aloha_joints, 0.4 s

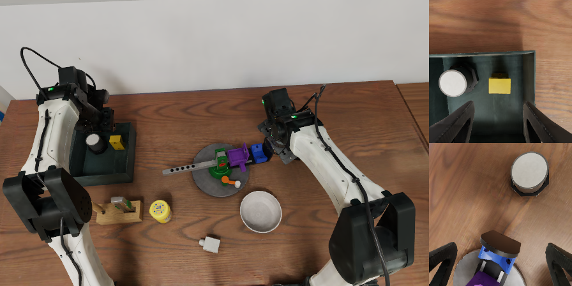R joints 11 103 82 -49 16 69, 415 -218 156, 38 -21 -90, -83 -50 -24, 87. L joints 9 131 123 -65 3 10, 509 320 144, 30 -1 -95, -3 -100 0, 49. Camera 55 -3 819, 48 -3 -88, -6 -100 -1
[0.161, 2.280, 2.146, -1.138, 0.059, 0.175, 0.54, 0.190, 1.792, 1.436, -0.850, 0.277, 1.208, 0.96]

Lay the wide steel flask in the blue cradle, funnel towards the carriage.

[0.162, 2.261, 2.145, -1.134, 0.061, 0.175, 0.54, 0.179, 1.565, 1.072, -0.443, 0.431, 0.835, 0.98]
